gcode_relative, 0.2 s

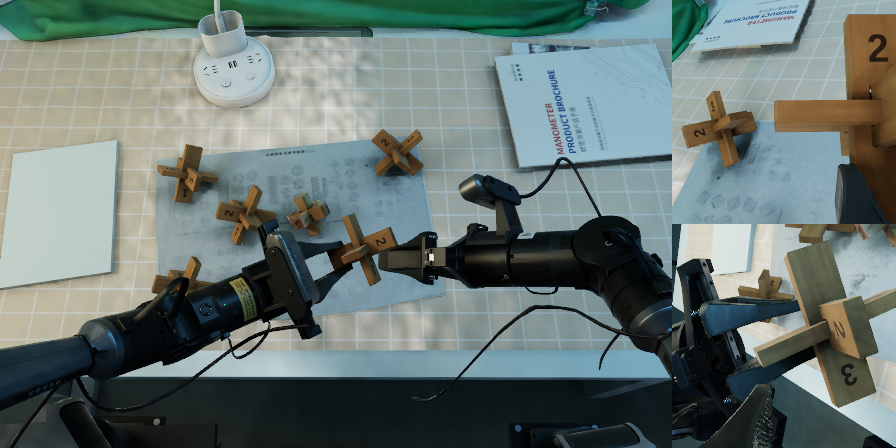R 212 -89 182, 16 80 -58, 21 -61 -77, 100. L 224 4 155, 51 -77 -38, -86 -39 -34, 24. Camera -21 -4 855, 38 1 -92, 2 -100 0

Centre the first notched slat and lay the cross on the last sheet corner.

T1 G91 G1 X-4.4 Y-29.3 Z0.0 A-5.7 B-6.4 C-5.8 S99.8
T2 G91 G1 X8.1 Y-16.6 Z-4.0 A10.7 B-2.8 C-4.7 S0.0
